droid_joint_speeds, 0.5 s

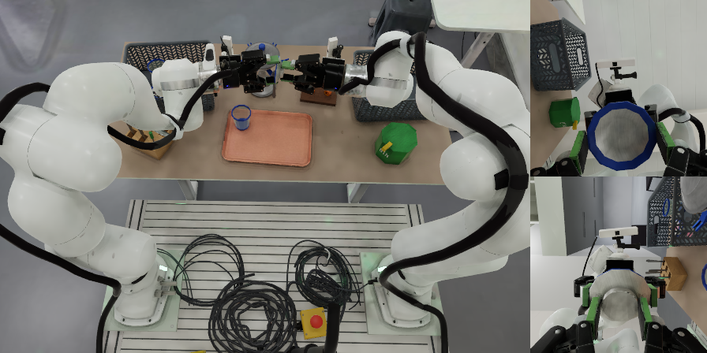R joints 2 -1 15 -134 109 109 -43, 498 -28 268, 16 99 0, -1 0 -100, 40. L joints -11 2 -11 -130 -111 114 47, 504 -9 268, 15 -99 0, 0 0 100, 74. Camera -226 25 1047, 45 0 -89, 1 -100 1

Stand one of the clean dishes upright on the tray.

[-0.02, -0.03, -0.02, -0.03, -0.03, -0.03, 0.01, 0.26, 0.01, 0.00, 0.03, 0.01, 0.13, -0.01, -0.04, 0.59]
